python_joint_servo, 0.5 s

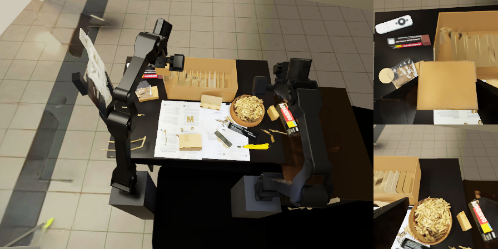R joints 1 70 74 -45 -1 0, 350 -271 273, 75 1 -66, 1 -100 -1, 86. L joints -17 114 122 -73 -7 -13, 448 158 226, 44 -2 -90, -5 -100 -1, 49. Camera -180 35 934, 46 1 -89, 4 -100 1
right.servo_j([0.010, 1.217, 1.290, -0.791, -0.009, 0.005])
right.gripper.move(0.086)
left.servo_j([-0.298, 1.988, 2.130, -1.267, -0.116, -0.220])
left.gripper.move(0.049)

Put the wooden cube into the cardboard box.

left.servo_j([-0.420, 2.250, 2.183, -1.076, -0.181, -0.364])
left.gripper.move(0.042)
